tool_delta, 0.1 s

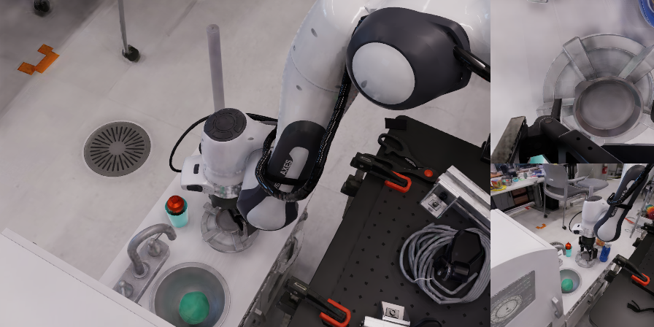R -33 1025 503, 0 100 0, 66 0 -75, 85. Camera 1059, 0 85 53, 100 0 0

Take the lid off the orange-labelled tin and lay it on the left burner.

R500501497500500501500
